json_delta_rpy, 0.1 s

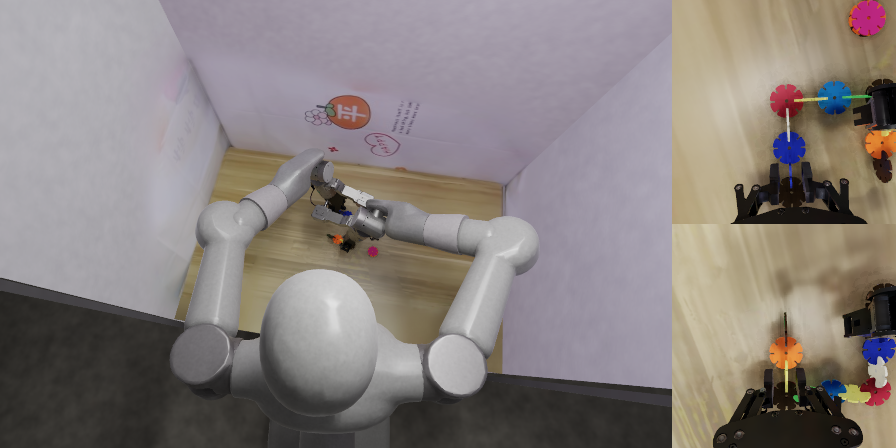R 380 -34 34, 8 24 -97, 94 -35 0, 22. L 485 -18 34, -10 -30 -95, -94 35 0, 22. Camera 18 -10 1261, 32 1 -95, 3 -100 0

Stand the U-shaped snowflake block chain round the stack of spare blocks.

{"right": {"rotation": {"roll": 0.1, "pitch": 0.1, "yaw": -0.1}, "grip": 0.23}, "left": {"rotation": {"roll": -0.2, "pitch": -0.1, "yaw": 0.0}, "grip": 0.23}}
